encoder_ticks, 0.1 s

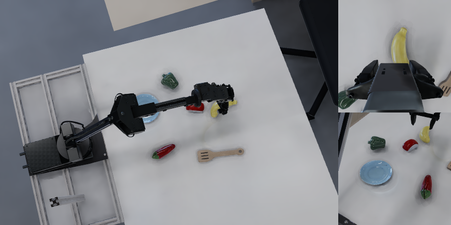R joints 0 41 -26 6 74 -11, 450 8 65, 3 1 -100, 10 -100 0, 55. Camera 236 -195 1452, 4 15 -99, 96 -28 0
2051,2510,1756,2121,2890,1928,55

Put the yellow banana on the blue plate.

2048,2538,1708,2112,2919,1895,56
